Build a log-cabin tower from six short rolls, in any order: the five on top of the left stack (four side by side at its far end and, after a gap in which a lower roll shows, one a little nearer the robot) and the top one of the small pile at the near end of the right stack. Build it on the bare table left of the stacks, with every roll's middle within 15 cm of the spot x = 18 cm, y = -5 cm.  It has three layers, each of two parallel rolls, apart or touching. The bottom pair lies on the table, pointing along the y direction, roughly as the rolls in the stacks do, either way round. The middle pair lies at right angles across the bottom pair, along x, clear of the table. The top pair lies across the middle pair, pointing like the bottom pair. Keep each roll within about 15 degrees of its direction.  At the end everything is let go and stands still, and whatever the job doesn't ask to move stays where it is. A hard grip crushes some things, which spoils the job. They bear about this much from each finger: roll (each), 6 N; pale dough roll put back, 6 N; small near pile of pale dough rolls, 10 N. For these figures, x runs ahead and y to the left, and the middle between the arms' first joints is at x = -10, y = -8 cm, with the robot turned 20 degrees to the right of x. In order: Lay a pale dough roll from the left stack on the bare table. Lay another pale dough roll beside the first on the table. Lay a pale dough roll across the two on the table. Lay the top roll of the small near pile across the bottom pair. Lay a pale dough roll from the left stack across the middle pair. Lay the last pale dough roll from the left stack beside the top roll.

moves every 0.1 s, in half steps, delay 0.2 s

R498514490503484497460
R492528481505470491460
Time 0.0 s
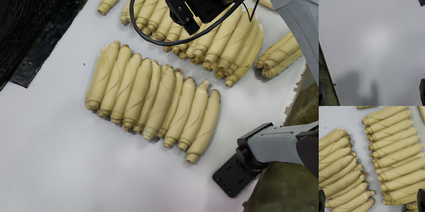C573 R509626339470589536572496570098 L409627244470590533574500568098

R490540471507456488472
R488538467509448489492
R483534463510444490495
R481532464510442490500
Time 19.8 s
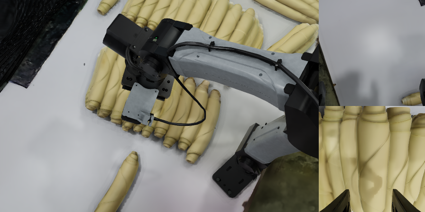C573 R484679316478597508405477520045 L409627244470590533574500568098

R498496499
R499496502
R499496502
hold
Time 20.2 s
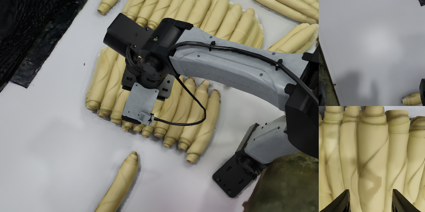C573 R484679315477597507405476520045 L409627244470590533574500568098

hold
R499506504
R498514506
R498520506
R499524504
R502528501
R500530500
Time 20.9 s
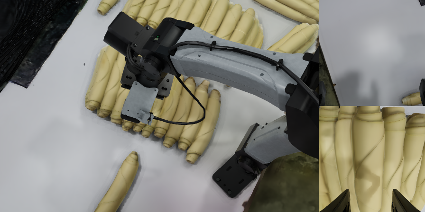C573 R483679316475597508405474520045 L409627244470590533574500568098

R500534500
R501534498497502495500
R503532497497502495500
R503526497497502495500
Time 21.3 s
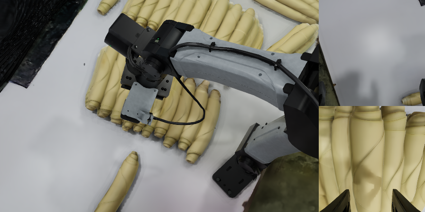C573 R483680317474596509406473520045 L409627244470590533574500568098

R504524495497500495500
R505522497495500493500
R505522497495500493500
R505520497497500495500
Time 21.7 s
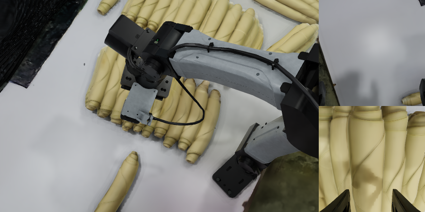C573 R483681317474596509406473520045 L409627244470590533574500568098

R505512497
R503504497
hold
hold
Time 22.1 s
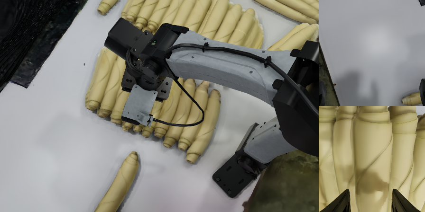C573 R483684316477597507405476520045 L409627244470590533574500568098

R497504500
R496510502
R493516502
R496518502
R496512502
R497506500
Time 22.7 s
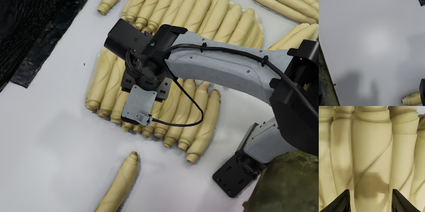C573 R483685317477597507405476520045 L409627244470590533574500568098

hold
hold
hold
hold
